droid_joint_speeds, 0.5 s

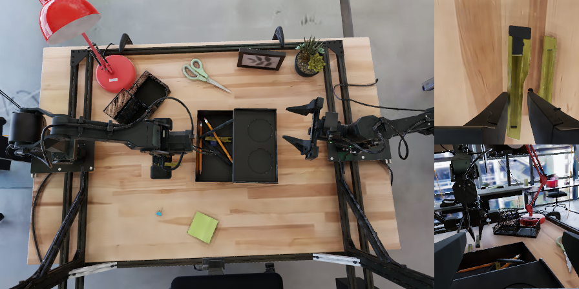R joints 9 1 1 3 23 5, 32 -223 203, 24 97 4, 96 -24 -11, 80. L joints -2 102 67 -55 0 0, -11 149 54, -1 -1 -100, -100 3 1, 14. Camera -155 -13 970, 17 -1 -98, -4 -100 0

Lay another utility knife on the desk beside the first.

[0.00, 0.00, 0.00, 0.00, 0.00, 0.00, 0.00, 0.00, 0.06, -0.17, 0.23, -0.01, -0.04, 1.00]
